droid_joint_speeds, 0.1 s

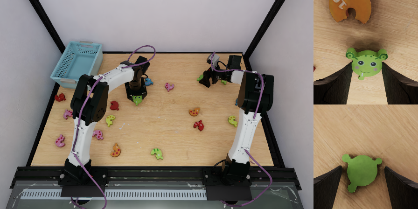R joints -9 135 90 -3 -48 -40, 547 -283 19, 56 66 -50, 76 -65 0, 74. L joints -28 129 100 -51 -8 -41, 397 99 29, 23 6 -97, 23 -97 -1, 49. Camera -119 -3 849, 50 0 -86, 0 -100 0

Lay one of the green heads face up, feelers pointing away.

[0.00, 0.00, 0.00, 0.00, 0.00, 0.00, 0.18, 0.00, 0.03, -0.06, 0.07, 0.00, -0.01, 0.59]
